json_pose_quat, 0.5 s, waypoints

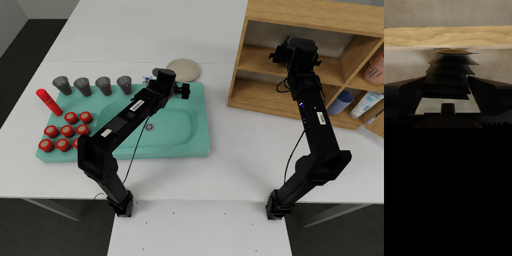R 503 -344 310, 95 -24 -21, 25 97 1, 66. L 446 119 172, 82 -13 -56, 16 99 0, 87. Camera -193 29 837, 54 1 -84, 1 -100 0
{"right": {"position": [0.503, -0.344, 0.310], "rotation": [0.623, 0.102, 0.772, -0.073], "gripper": 0.066}, "left": {"position": [0.446, 0.119, 0.172], "rotation": [0.470, 0.069, 0.879, -0.037], "gripper": 0.087}}

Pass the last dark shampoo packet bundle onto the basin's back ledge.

{"right": {"position": [0.432, -0.326, 0.322], "rotation": [0.626, 0.099, 0.770, -0.075], "gripper": 0.057}, "left": {"position": [0.371, 0.083, 0.205], "rotation": [0.437, 0.344, 0.810, -0.183], "gripper": 0.088}}
